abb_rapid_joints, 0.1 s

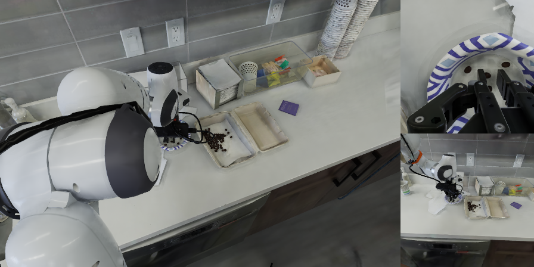R joints 11 25 -18 -116 13 140 -10, 597 -70 198, 0 1 -100, 11 99 1, 21. Camera 23 -131 998, 59 -5 -80, -9 -100 0
MoveAbsJ [10.6,25.1,-17.8,-116.1,12.9,140.5,-10.0], vmax, fine, tool0;
g_MoveTo 21.3;

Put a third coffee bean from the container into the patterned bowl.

MoveAbsJ [10.5,24.8,-18.1,-115.7,12.2,139.6,-10.0], vmax, fine, tool0;
g_MoveTo 20.8;
